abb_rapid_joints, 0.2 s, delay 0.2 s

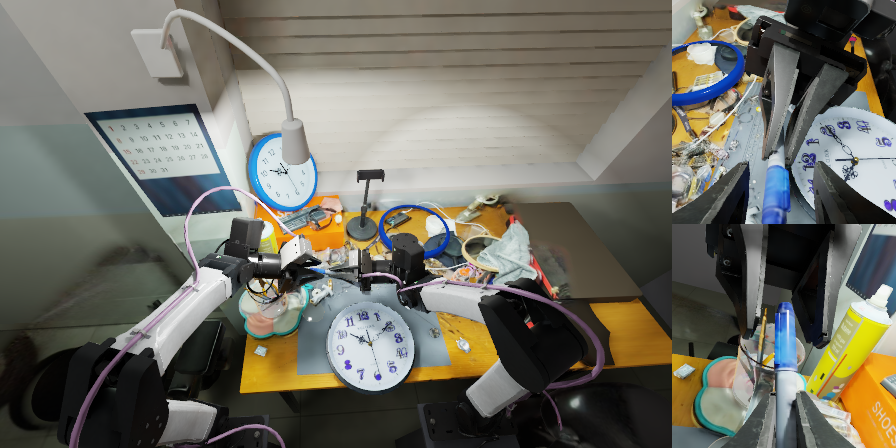R joints 24 95 42 40 -58 -29, 300 9 205, 11 99 -12, 95 -7 30, 9. L joints -17 84 59 -23 58 42, 295 50 234, 11 -91 -39, -99 -12 1, 33. Camera -66 27 822, 65 -4 -76, -6 -100 0
T_ROB_R: MoveAbsJ [24.5,94.8,41.8,39.6,-58.2,-29.2], vmax, fine, tool0;
T_ROB_R: g_MoveTo 9.3;
T_ROB_L: MoveAbsJ [-16.5,83.6,58.9,-22.6,57.8,41.7], vmax, fine, tool0;
T_ROB_L: g_MoveTo 33.0;

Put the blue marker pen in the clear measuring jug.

T_ROB_R: g_MoveTo 4.7;
T_ROB_L: MoveAbsJ [-16.6,83.3,57.5,-21.0,55.5,40.9], vmax, fine, tool0;
T_ROB_L: g_MoveTo 34.0;
